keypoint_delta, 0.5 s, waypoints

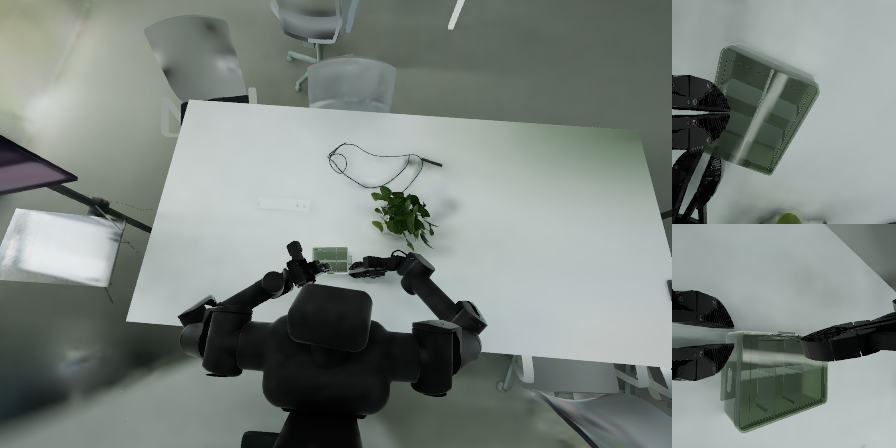R 80 1324 204, -71 71 -3, -5 0 100, 17. L -32 1283 211, 44 87 22, 77 -50 40, 2. Camera 1360, 0 95 31, 100 0 0

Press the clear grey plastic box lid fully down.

R529437482501499467498499532 L484414494537475521462523483
